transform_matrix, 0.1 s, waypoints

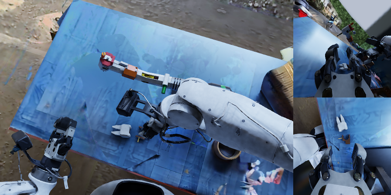R 371 10 130, -11 41 -91, 94 -25 -22, 64. L 336 239 157, 97 -22 12, -24 -69 68, 23. Camera 232 -15 857, 30 5 -95, 17 -98 0
right matrix: 0.313 0.944 -0.105 0.371 0.878 -0.245 0.411 0.010 0.362 -0.221 -0.905 0.130; gripper: 0.064
left matrix: 0.066 -0.237 0.969 0.336 0.688 -0.693 -0.216 0.239 0.723 0.681 0.117 0.157; gripper: 0.023

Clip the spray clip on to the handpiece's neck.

right matrix: 0.178 0.983 -0.052 0.366 0.966 -0.165 0.198 0.008 0.186 -0.086 -0.979 0.081
left matrix: 0.070 -0.242 0.968 0.336 0.685 -0.694 -0.223 0.239 0.725 0.679 0.117 0.158; gripper: 0.024
